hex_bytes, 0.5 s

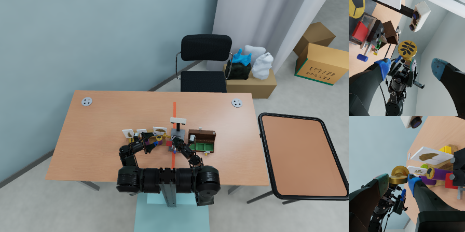R -19 1121 489, -65 9 76, 24 97 8, 28. L -124 1118 488, 85 18 50, -3 -93 38, 63. Camera 1311, -1 87 50, 100 1 0

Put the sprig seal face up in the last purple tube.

80A8017FD7F68047F3FFF80380C8017F87FB8084ED
